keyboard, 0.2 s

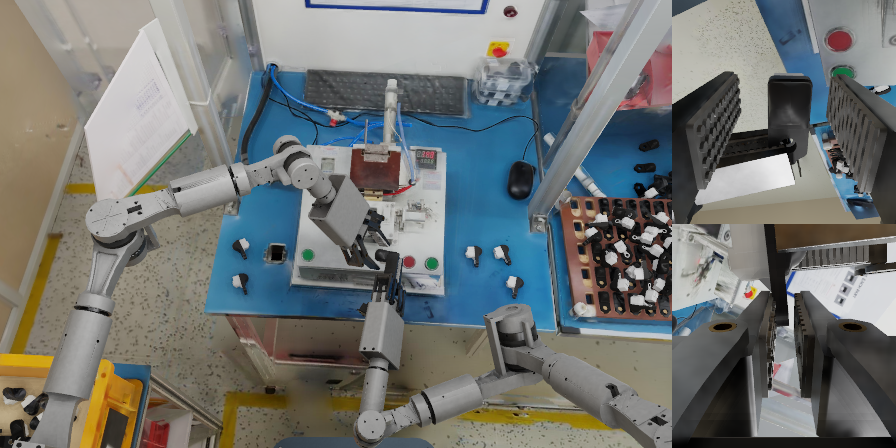R 92 1047 437, 19 7 98, -41 -90 14, 9. L 60 1056 463, 47 86 -18, 40 -3 91, 44. Camera 1302, -2 89 45, 100 2 0

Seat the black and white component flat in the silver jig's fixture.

R> x5 L> d1 f1 s3
